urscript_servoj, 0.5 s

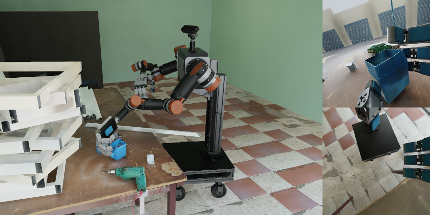R joints 162 -98 29 56 -98 51 -18, 412 -45 137, -35 -36 -87, -68 -54 50, 79, tips -101 -51 144, -124 -147 145, -98 -166 142, -69 -180 139. L joints -132 -69 -96 55 24 -44 -145, 661 740 65, -67 67 -31, 68 73 9, 42, tips -101 56 141, -116 142 144, -81 145 139, -29 113 99. Torso joints 514. Base. Head 35 36. Camera 569 2253 856, -10 -93 -34, -99 11 0
servoj([2.8333, -1.7034, 0.5053, 0.9815, -1.7059, 0.8921, -0.3056]) # right
rq_move(112) # right
set_thumb([-0.101, -0.051, 0.144]) # right
set_index([-0.124, -0.147, 0.145]) # right
set_middle([-0.098, -0.166, 0.142]) # right
set_ring([-0.069, -0.180, 0.139]) # right
servoj([-2.3113, -1.2068, -1.6720, 0.9553, 0.4147, -0.7651, -2.5220]) # left
rq_move(180) # left
set_thumb([-0.101, 0.056, 0.141]) # left
set_index([-0.116, 0.142, 0.144]) # left
set_middle([-0.081, 0.145, 0.139]) # left
set_ring([-0.029, 0.113, 0.099]) # left
set_torso([0.514])
set_base([0.000, 0.000, 0.0000])
set_head([0.6115, 0.6271])

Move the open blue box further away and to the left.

rq_move(110) # right
set_thumb([-0.101, -0.052, 0.144]) # right
set_index([-0.123, -0.146, 0.145]) # right
set_middle([-0.097, -0.165, 0.142]) # right
set_ring([-0.068, -0.179, 0.139]) # right
servoj([-2.3225, -1.2200, -1.6663, 0.9022, 0.4827, -0.7268, -2.5496]) # left
rq_move(192) # left
set_thumb([-0.101, 0.055, 0.141]) # left
set_index([-0.116, 0.142, 0.143]) # left
set_base([0.000, 0.000, 0.0001])
set_head([0.6104, 0.6275])
